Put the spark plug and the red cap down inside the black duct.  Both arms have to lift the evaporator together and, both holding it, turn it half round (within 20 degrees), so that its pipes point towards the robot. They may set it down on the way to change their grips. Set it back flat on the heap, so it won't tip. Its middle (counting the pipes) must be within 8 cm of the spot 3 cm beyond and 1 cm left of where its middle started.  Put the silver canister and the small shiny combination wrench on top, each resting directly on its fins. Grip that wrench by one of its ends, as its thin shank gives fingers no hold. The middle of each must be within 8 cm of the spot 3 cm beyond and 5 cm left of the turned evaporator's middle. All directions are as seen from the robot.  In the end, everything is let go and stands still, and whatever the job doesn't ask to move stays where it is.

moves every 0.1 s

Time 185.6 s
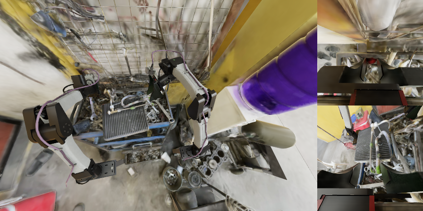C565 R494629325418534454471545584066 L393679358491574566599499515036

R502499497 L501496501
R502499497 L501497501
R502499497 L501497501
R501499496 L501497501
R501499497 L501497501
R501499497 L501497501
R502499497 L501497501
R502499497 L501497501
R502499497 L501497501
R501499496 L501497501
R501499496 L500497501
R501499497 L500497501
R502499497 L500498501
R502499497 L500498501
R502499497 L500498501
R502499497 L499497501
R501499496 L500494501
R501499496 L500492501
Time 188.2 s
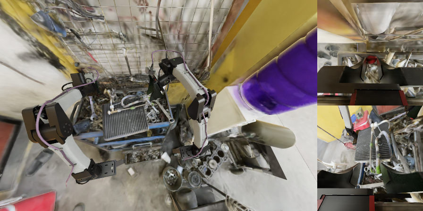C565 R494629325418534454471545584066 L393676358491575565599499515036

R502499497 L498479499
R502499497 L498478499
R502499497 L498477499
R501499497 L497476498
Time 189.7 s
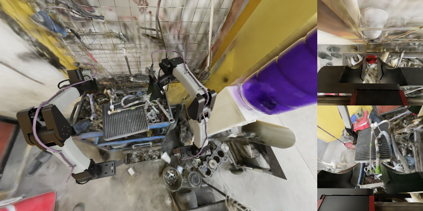C565 R494629325418534454471545584066 L393669359490574567599499515035

R501499497 L499500497
R501499497
R502499497
R502499497
R502499497
R501499496
R501499496
R501499497
R502499497
R502499497
R502499497
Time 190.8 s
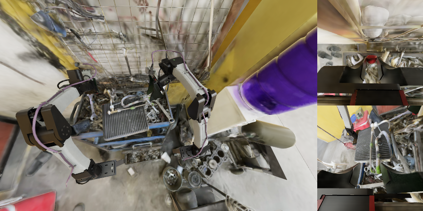C565 R494629325418534454471545584066 L393669359490574566599499515035

R502499497
R501499497
R501499496
R501499497
R502499497 L502493490
R502499497 L503484479
R502499497 L505473465500501500490
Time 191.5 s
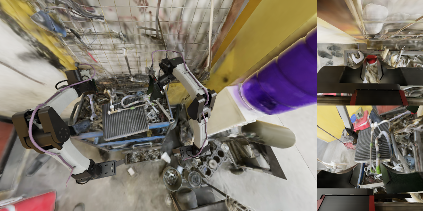C565 R494629325418534454471545584066 L393665355490573567599499516035

R502499497 L505467458499503500490
R501499497 L502467449497505500490
R501499496 L501472443494508499490
R501499496 L501476438492511498490
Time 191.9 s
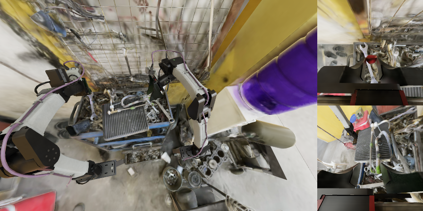C565 R494629325418534454471545584066 L392647342489569571599502514035

R502499497 L502477437490514498490
R502499497 L504477436490516497490
R502499497 L506478436489517497490
R501499497 L507479435489518496490
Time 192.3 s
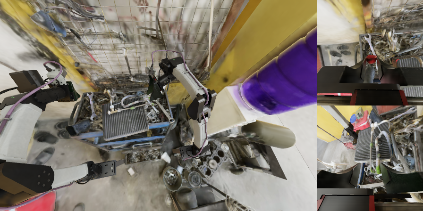C565 R494629325418534454471545584066 L389633324494571570600504505035

R502499497 L506477436490520496490
R501499497 L504488441491522496490
R502499497 L503500446491524496490
R501499497 L504513450491525495490
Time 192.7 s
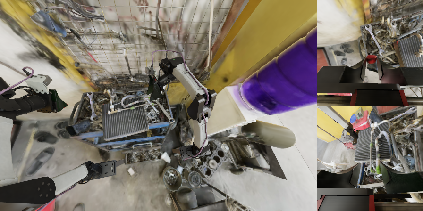C565 R494629325418534454471545584066 L385625306502574567599505490035

R502499497 L504520454491524495490
R501499496 L504521456494523495490
R502499497 L505522456495522495490
R501499497 L510521467496518494490
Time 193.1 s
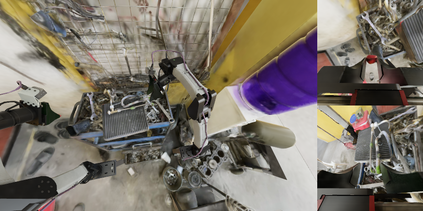C565 R494629325418534454471545584066 L380628294510577563597507477035

R502499497 L513523467496515492490
R501499497 L514525465497512492490
R502499497 L511526459497509491490
R502499497 L513522467498508491490
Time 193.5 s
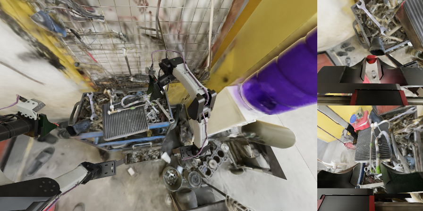C565 R494629325418534454471545584066 L378633282514579560595507469035

R502499497 L516522476499508491490
R501499496 L518524481499507491490
R501499496 L518525482499505491490
R501499497 L516521486499504491490
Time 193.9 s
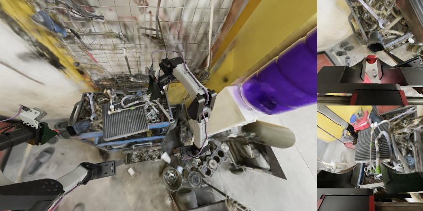C565 R494629325418534454471545584066 L378638275515579559594507466035

R502499497 L516518494500504491490
R502499497 L516517501500504491490
R502499497 L516517504500503491490
R502499497 L515516507501502491490
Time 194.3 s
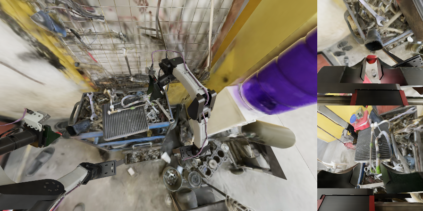C565 R494629325418534454471545584066 L380642273517580558594505465035

R501499497 L513515508501502492490
R501499496 L514514509501502492490
R501499497 L514513508501501492490
R502499497 L514511506500501491490
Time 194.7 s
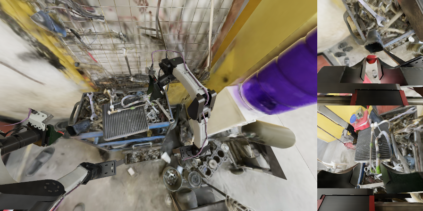C565 R494629325418534454471545584066 L380644275517579558593506464035

R502499497 L513509505500501491490
R502499497 L513508504500501491490
R501499497 L513508504500501491490
R501499497 L513508503500501491490
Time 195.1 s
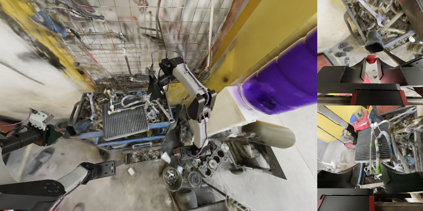C565 R494629325418534454471545584066 L380644275517579559593507464035

R501499497 L514508503500501491490
R502499497 L514508503500501490490
R502499497 L514508503500501490490
R502499497 L514508503500501490490
R501499496 L514508503499501490490
R501499496 L514508503499501491490
R501499497 L512508502499501491490
R502499497 L511508502499500492490
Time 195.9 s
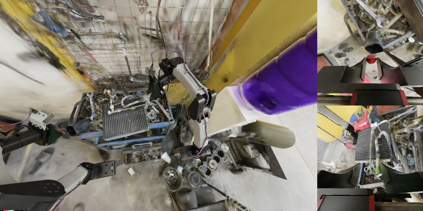C565 R494629325418534454471545584066 L380644276518579559593507464035

R502499497 L511508501499500492490
R502499497 L510509501499500492490
R502499497 L510508501499500492490
R501499497 L510508501499501492490
R501499496 L510508501499501492490
R501499496 L510508501499501493490
R502499497 L509508501499500493490
R502499497 L509508501499500493490
R502499497 L509508501499500493490
R501499497 L510508501499501493490
R502499497 L510507501499501493490
R502499497 L509507501499501493490
R502499497 L510512503500501492490
R501499496 L510516505501502492490
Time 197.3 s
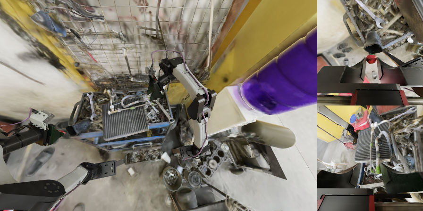C565 R494629325418534454471545584066 L381644276519578559593505464035

R501499496 L510519506502503492490
R501499496 L508515505502502492490
R502499497 L507514506502503493490
R502499497 L507515506502503493490
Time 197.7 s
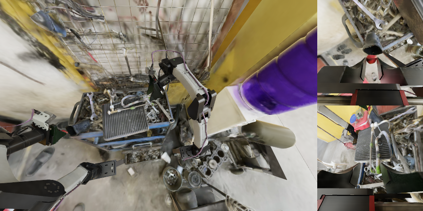C565 R494629325418534454471545584066 L382647277520576561593505464035

R502499497 L507518506502503492490
R501499497 L507519506502503492490
R502499497 L507517506502503493490
R502499497 L507514505502503493490
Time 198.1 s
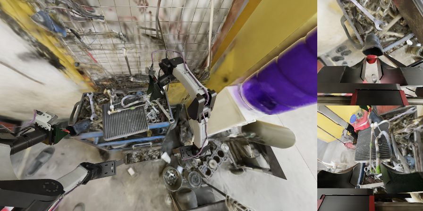C565 R494629325418534454471545584066 L382649278522575563593504463035

R502499497 L506511504501503494490
R501499496 L506510503500503494490
R501499496 L507510502500503494490
R501499497 L507510501500502493490
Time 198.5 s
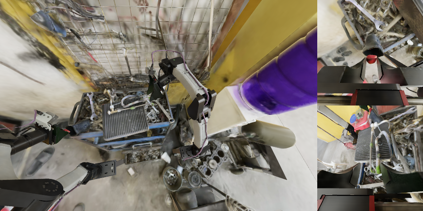C565 R494629325418534454471545584066 L382649278522574563592505462035

R502499497 L507510501499502493490
R502499497 L508510501499502493490
R501499497 L507510501499502493490
R501499496 L508510501499502493490
R501499497 L508510501499502493490
R502499497 L507510501499502493490
R502499497 L507510501499502493490
R502499497 L508510501499502493490
R501499496 L507510501499502493490
R501499496 L507509501499502493490
R501499497 L507509501499502494490
R502499497 L507509501499502494490
R502499497 L507509501500502494490
R502499497 L507509501499502494490
R501499497 L508509501499502493490
R501499496 L508509501499502493490
R501499496 L507509501499502494490
R502499497 L507509501499502494490
R502499497 L507509501499502494490
R502499497 L507509501499501493490
R501499496 L509513500499502493490
R501499497 L512516500499502493490
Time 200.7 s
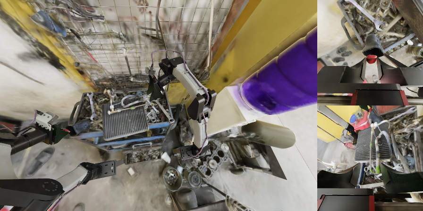C565 R494629325418534454471545584066 L382650278523574563592504462035

R501499497 L513519502499502493490
R502499497 L513519504500501494490
R502499497 L511516507500501495490
R502499497 L511514508500501495490
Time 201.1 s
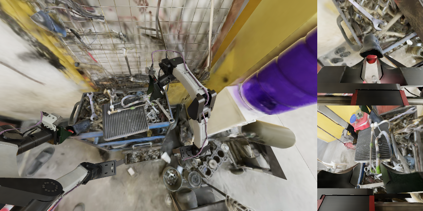C565 R494629325418534454471545584066 L384654279524574563592503461035

R501499496 L509511508500500495490
R501499496 L509511507500500495490
R501499497 L509512506499500494490
R502499497 L510513506499500494490
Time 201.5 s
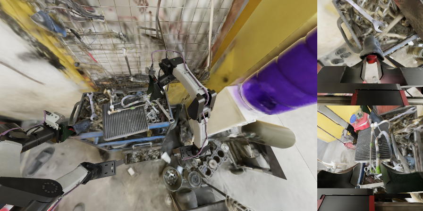C565 R494629325418534454471545584066 L384656281524574563592505460035

R502499497 L509511504499500494490
R502499497 L509511502498500494490
R501499496 L508509501498500494490
R501499496 L509509500498500494490
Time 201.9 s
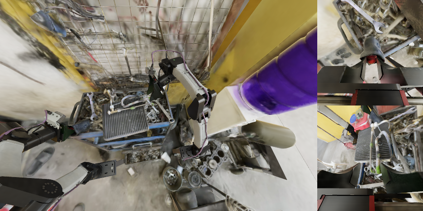C565 R494629325418534454471545584066 L384656282523573564592505461034

R501499497 L509509500498500494490
R502499497 L509509499498500494490
R502499497 L509509499498501494490
R501499497 L509509499498501494490
R501499496 L509509499498501494490
R501499496 L509508499498501494490
R502499497 L509509499498501494490
R502499497 L509509499498501494490
R502499497 L509508499498501494490
R501499496 L509509499498501494490
R501499496 L509508499498501494490
R501499497 L509508499498501494490
R502499497 L509509499498501494490
R502499497 L509508499498501494490
R501499497 L509508499498501494490
R501499496 L509509499498501494490
R501499496 L509508499498501494490
R502499497 L509508499498501494490
R502499497 L509509499498501494490
R502499497 L509508499498501494490
R501499496 L509509499498501494490
R501499496 L509508499498501494514
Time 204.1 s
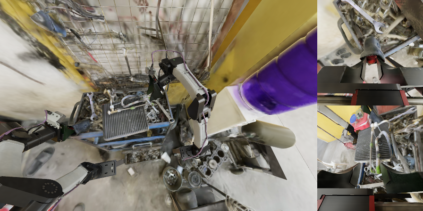C565 R494629325418534454471545584066 L384656282523573564592505461034

R501499497 L509508499498501494509
R502499497 L509508499498501494508
R502499497 L509508499498501494500
R502499497 L509508499498501494500
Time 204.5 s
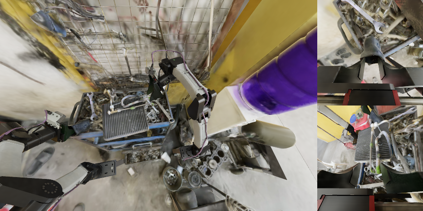C565 R494629325418534454471545584066 L384656282523573564592505461043

R501499496 L509508499498501494500
R501499496 L508507499498500495500
R501499496 L506505500499500496500
R502499497 L504502500
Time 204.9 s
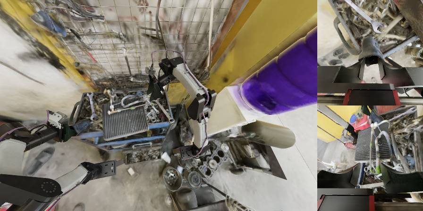C565 R494629325418534454471545584066 L386658282526573563592502460043

R502500497 L499493493
R502500497 L496484486
R501499496 L493475478
R501499496 L489466474
